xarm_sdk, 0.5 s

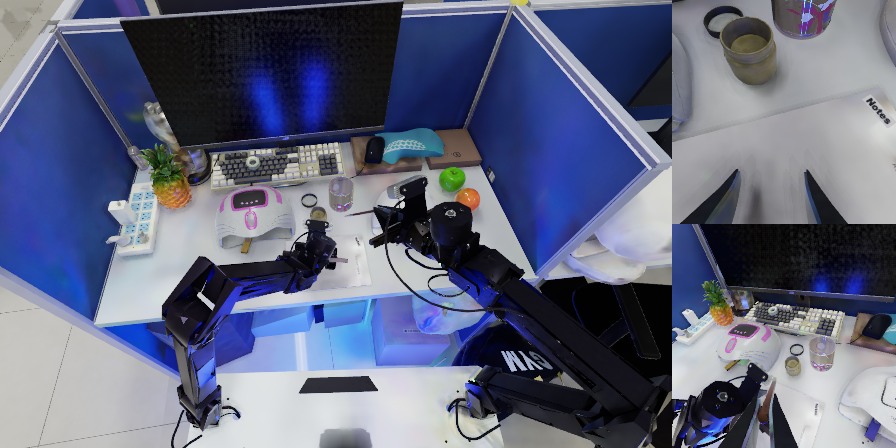R 319 -78 319, 77 56 -30, 54 -83 -16, 6. L 395 53 37, 72 -13 -68, -18 -98 0, 42. Camera -103 26 886, 57 -2 -82, -3 -100 0
right.set_servo_cartesian([319.3, -78.5, 319.4, -151.4, -69.9, 6.0])
right.set_gripper_position(56)
left.set_servo_cartesian([395.4, 52.8, 37.3, -179.9, -46.9, -10.3])
left.set_gripper_position(403)

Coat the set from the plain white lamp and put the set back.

right.set_servo_cartesian([319.3, -78.4, 319.3, -151.4, -70.0, 5.9])
right.set_gripper_position(0)
left.set_servo_cartesian([397.3, -1.4, 36.9, -179.9, -48.2, -10.3])
left.set_gripper_position(410)
